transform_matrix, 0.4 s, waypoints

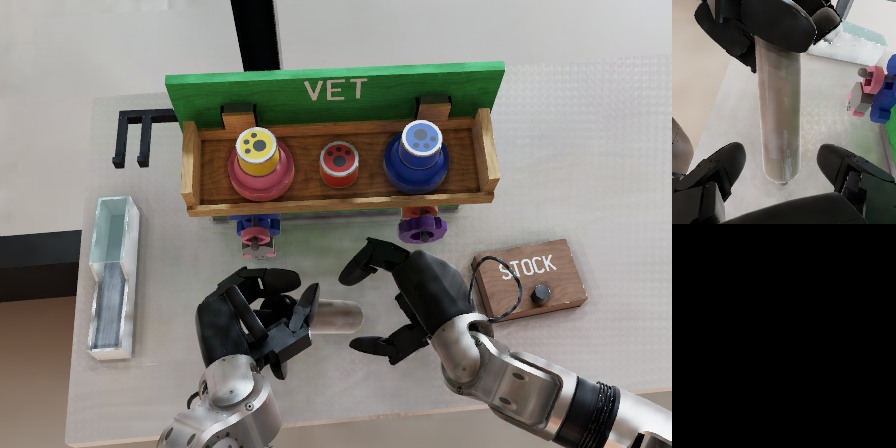R 286 14 82, 3 82 -57, 99 7 16, 54, tips -14 50 130, -16 114 128, -47 42 59. L 294 68 146, 57 -81 -13, 71 56 -42, 17, tips 7 65 125, 3 83 123, 45 42 55. Camera 51 56 776, 43 -4 -90, -10 -100 0
right matrix: -0.169 0.985 0.031 0.286 0.569 0.072 0.819 0.014 0.805 0.156 -0.572 0.082; gripper: 0.054; thumb: -0.014 0.050 0.130; index: -0.016 0.114 0.128; middle: -0.047 0.042 0.059
left matrix: -0.415 0.711 0.568 0.294 -0.150 0.562 -0.813 0.068 -0.897 -0.423 -0.127 0.146; gripper: 0.017; thumb: 0.007 0.065 0.125; index: 0.003 0.083 0.123; middle: 0.045 0.042 0.055

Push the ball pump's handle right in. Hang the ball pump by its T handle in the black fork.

right matrix: -0.192 0.981 0.025 0.287 0.569 0.090 0.817 0.036 0.800 0.171 -0.576 0.072; gripper: 0.060; index: -0.016 0.113 0.128
left matrix: -0.420 0.708 0.568 0.293 -0.152 0.562 -0.813 0.069 -0.895 -0.428 -0.128 0.145; gripper: 0.000; thumb: 0.007 0.064 0.125
